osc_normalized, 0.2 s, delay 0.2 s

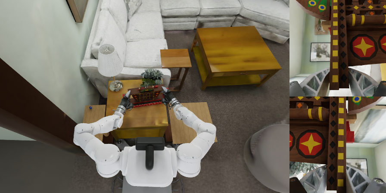R 650 -147 237, 87 49 -1, 1 1 100, 22. L 601 153 237, 94 -35 -1, -1 0 -100, 22. Camera -98 8 1389, 50 1 -87, 0 -100 -1

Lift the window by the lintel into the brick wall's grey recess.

[0.000, -0.002, -0.025, 0.000, 0.000, 0.000, 1.00, -0.001, -0.005, -0.022, 0.000, 0.000, 0.000, 1.00]
